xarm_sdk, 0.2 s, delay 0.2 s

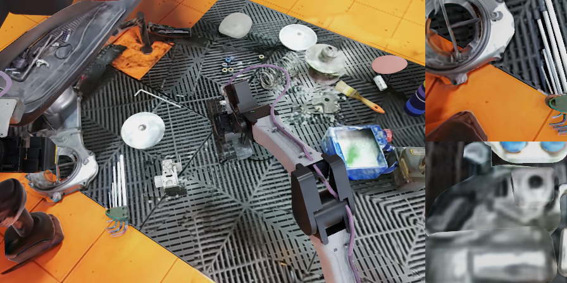R 557 -49 46, 56 20 -80, 36 -93 1, 65. L 275 361 306, 44 -1 -90, 3 -100 2, 94. Camera -2 -22 854, 51 3 -86, 6 -100 0
right.set_servo_cartesian([556.5, -48.6, 46.3, 179.3, -36.4, 21.3])
right.set_gripper_position(586)
left.set_servo_cartesian([274.9, 360.6, 305.7, 178.6, -26.2, 2.3])
left.set_gripper_position(850)

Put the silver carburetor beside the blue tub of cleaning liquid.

right.set_servo_cartesian([505.7, -83.0, 93.3, 179.7, -42.5, 16.6])
right.set_gripper_position(221)
left.set_servo_cartesian([274.9, 360.6, 305.8, 178.6, -26.2, 2.3])
